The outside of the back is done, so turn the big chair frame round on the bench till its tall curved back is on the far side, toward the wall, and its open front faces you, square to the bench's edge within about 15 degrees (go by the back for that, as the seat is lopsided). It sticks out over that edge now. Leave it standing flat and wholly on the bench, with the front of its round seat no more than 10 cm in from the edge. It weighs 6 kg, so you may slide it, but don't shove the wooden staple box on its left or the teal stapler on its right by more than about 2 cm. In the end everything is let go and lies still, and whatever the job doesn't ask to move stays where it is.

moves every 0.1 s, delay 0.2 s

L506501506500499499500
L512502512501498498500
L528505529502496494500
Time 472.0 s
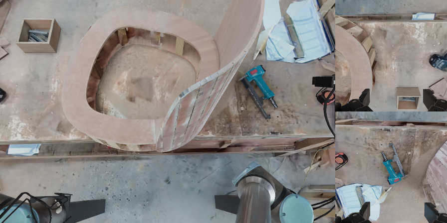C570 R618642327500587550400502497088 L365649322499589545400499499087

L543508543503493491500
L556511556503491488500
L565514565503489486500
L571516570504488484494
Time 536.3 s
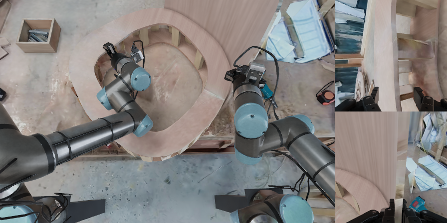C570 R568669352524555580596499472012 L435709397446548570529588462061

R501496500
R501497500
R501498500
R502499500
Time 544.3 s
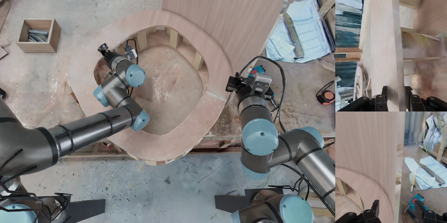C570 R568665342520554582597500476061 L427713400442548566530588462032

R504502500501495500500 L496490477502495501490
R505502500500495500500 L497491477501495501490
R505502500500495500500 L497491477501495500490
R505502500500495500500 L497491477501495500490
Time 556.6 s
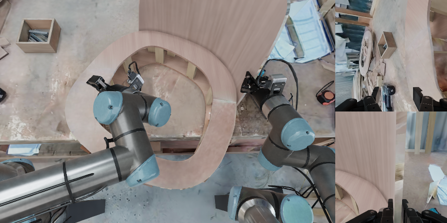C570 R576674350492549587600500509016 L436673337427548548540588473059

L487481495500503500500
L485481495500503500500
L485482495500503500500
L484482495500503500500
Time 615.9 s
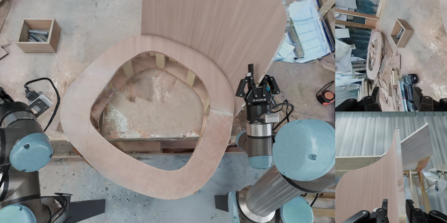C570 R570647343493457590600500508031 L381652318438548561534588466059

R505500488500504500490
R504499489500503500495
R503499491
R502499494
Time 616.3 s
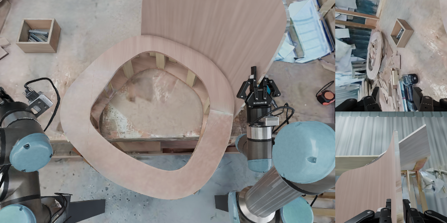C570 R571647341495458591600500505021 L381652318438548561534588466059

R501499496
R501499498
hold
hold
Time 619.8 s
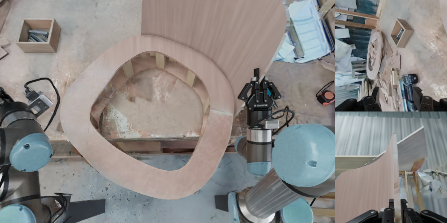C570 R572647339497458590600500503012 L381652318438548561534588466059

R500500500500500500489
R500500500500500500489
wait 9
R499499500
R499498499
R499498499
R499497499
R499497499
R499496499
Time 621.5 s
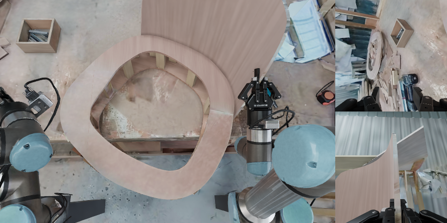C570 R572647339497458591600500503011 L381652318438548561534588466059

R499496498
R499495498
R499495497
R498494497
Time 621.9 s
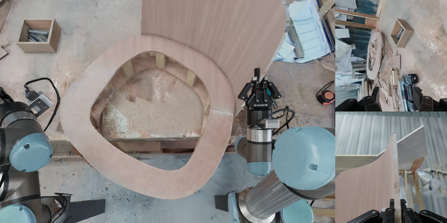C570 R572647339497459591600500503011 L381652318438548561534588466059

R498494497
R497493498
R497492498502500499490
R497491499
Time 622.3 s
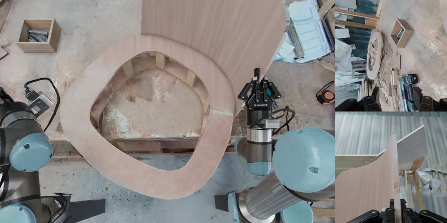C570 R571647339497459591600500503011 L381652318438548561534588466059

R496490499
R496489499
R495489499502499499490
R495489499
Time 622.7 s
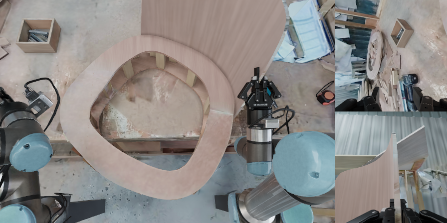C570 R571646339497459591600500503011 L381652318438548561534588466059

R495490499
R496491499
R497492499501500499490
R497493499
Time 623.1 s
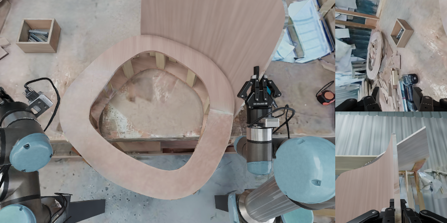C570 R570644340497459591600499503011 L381652318438548561534588466059

R498494499
R498495498
R499495498
R499495498
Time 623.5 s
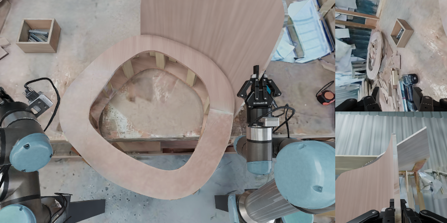C570 R570644340497459591600499503011 L381652318438548561534588466059

R499496498
R499496498
R499496498
R499496498
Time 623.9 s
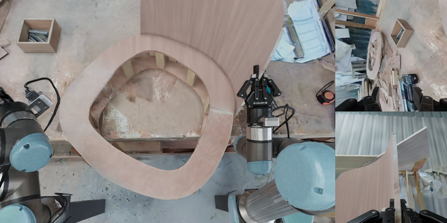C570 R569643340497459591600498503011 L381652318438548561534588466059

R499496498
R499496498
R499496498
R499496498
R499496499
R499496499
R499496500
R500496502502499499490
R500496504
R501496505
R501496507502498500490
R501496508
R501496509
R501496509501498500490
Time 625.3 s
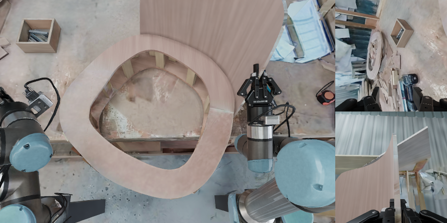C570 R570643341496459591600498504011 L381652318438548561534588466059

R500500500500500500490
R500500500
R499500494
R498500488
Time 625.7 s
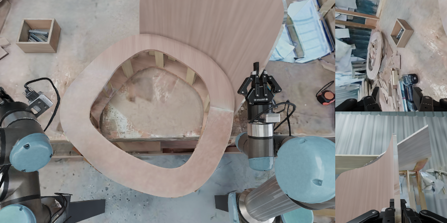C570 R570644343495459591600498505011 L381652318438548561534588466059

R497499484
R495498480
R494497476
R493496474
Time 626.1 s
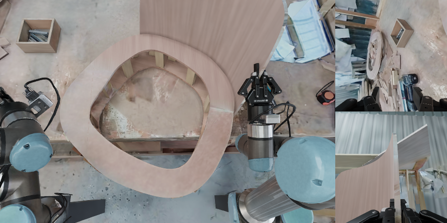C570 R570644342496460591600498504011 L381652318438548561534588466059

R494496475
R494497476
R495497477
R494497477
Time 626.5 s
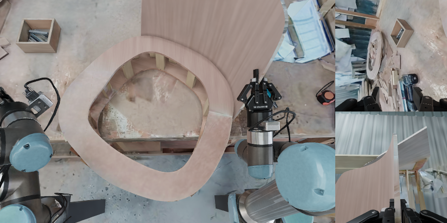C570 R569645336496460591600498504011 L381652318438548561534588466059

R494497477
R494496475
R493496475
R493495480
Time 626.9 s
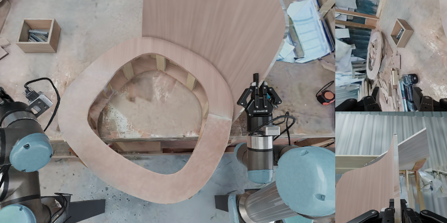C570 R569645333496460592600498504012 L381652318438548561534588466059

R495495485
R494493484
R493493483
R493493487
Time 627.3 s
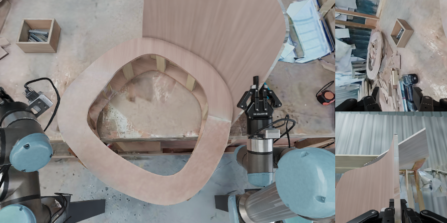C570 R569646332496460592600499503012 L381652318438548561534588466059

R495494491
R496495495
R497496496
R498496497
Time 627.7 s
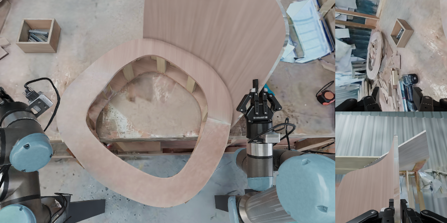C570 R568645328496460591600498504013 L381652318438548561534588466059

R498497497
R498497497
R498497498501499500531
R498497498501499500531
R498497498501499500531
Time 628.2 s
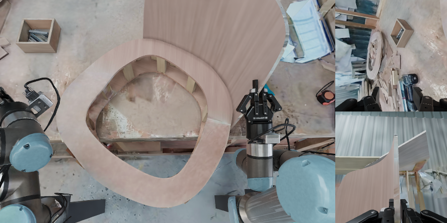C570 R568645328496460591600498504013 L381652318438548561534588466059

R498497498501499500531
R499498499501500500524
R500499500500500500510
hold
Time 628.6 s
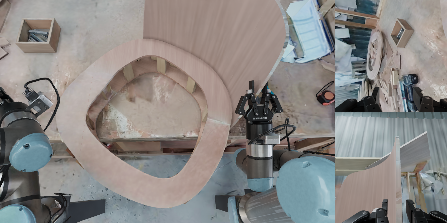C570 R567644327495459591600498505034 L381652318438548561534588466059

hold
hold
hold
hold
hold
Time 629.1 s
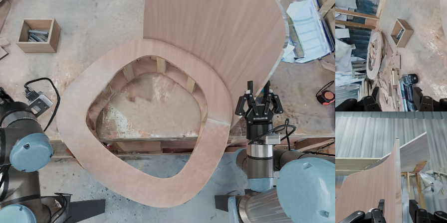C570 R567644327495459591600498505044 L381652318438548561534588466059

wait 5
R500499500499500500509
R500498500497501500509
R500494501492501500509
R500490501488501500509
R500487501485501500500
R500485501482501500500
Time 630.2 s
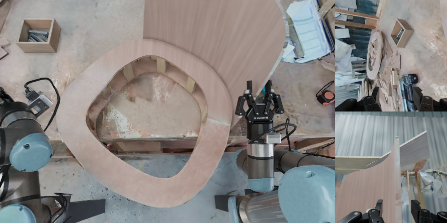C570 R567643328496461592600498504052 L381652318438548561534588466059

R501484501481501500500
R501483501480501500500
R501482502480502500500
R501482502480502500500
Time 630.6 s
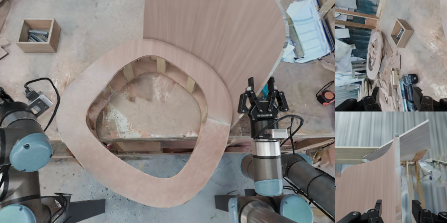C570 R568640328496475597600499503053 L381652318438548561534588466059

R501482501480502500500
R501482501480501500500
R501482501480501500500
R501481501480501500500
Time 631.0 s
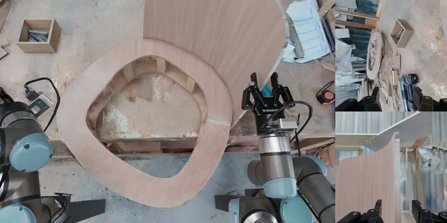C570 R568636329498491600600499502053 L381652318438548561534588466059

R501482502481501500500
R501482502481501500500
R500484501484501500500
R500486501486501500500
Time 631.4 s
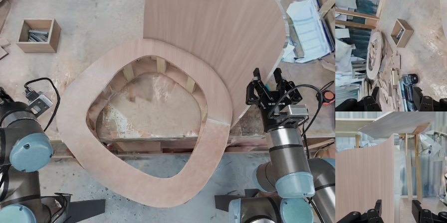C570 R568631330499508600600500501053 L381652318438548561534588466059

R500489501489501500500
R500492501492501500500
R500494500495501500500
R500496500
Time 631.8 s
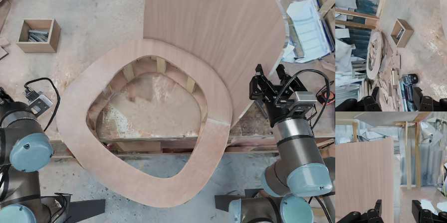C570 R568629330500520598600500500053 L381652318438548561534588466059

R500498500
hold
hold
hold
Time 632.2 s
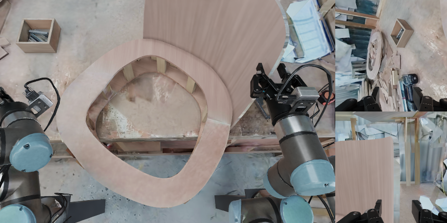C570 R568627330500524597600500500053 L381652318438548561534588466059

hold
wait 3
R499500501500500500474
R499500501500500500474
R499500501500500500473
